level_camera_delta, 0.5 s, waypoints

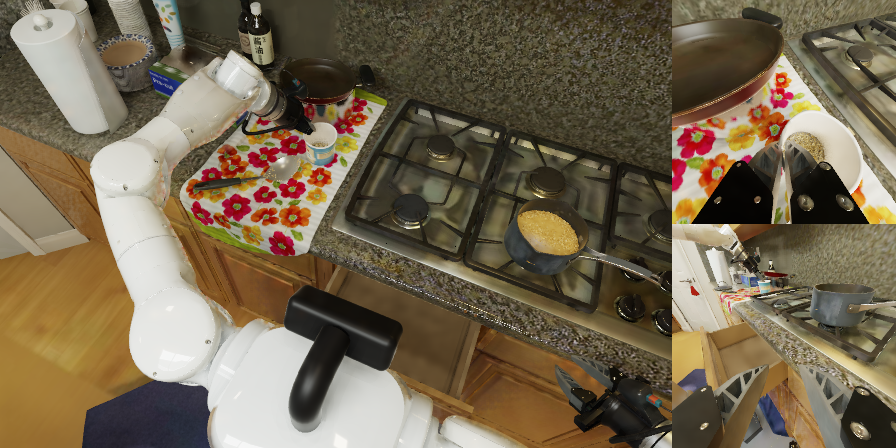R 423 800 231, -41 41 81, 89 0 45, 35. L -61 815 857, 48 78 39, 64 0 -77, 3. Camera 886, 0 83 56, 100 0 0

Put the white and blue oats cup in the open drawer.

R500499501500500500501 L514444470500500501497
